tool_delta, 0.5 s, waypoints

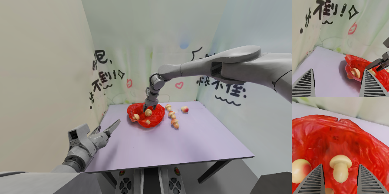R 23 507 565, -11 95 29, 94 1 34, 87. L -220 405 330, 3 35 94, 94 -32 9, 119. Base. Camera 583, 0 54 84, 100 1 0

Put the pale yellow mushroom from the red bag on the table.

R500498534500500500494 L500500500500500500499 B500500500
